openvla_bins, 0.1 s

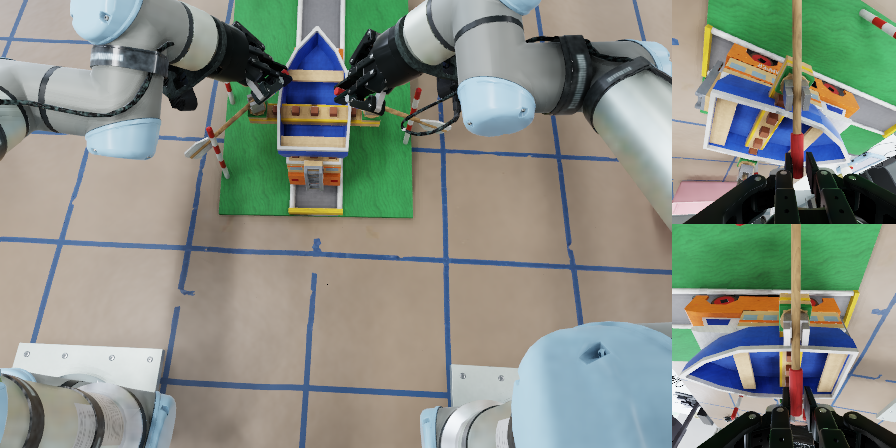R 12 -205 792, -58 19 79, -1 97 -25, 17. L -87 -234 797, 52 -2 86, -40 -89 23, 18. Camera 900, 1 -39 -92

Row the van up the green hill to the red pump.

128 128 128 128 128 128 52 128 128 128 128 128 127 53
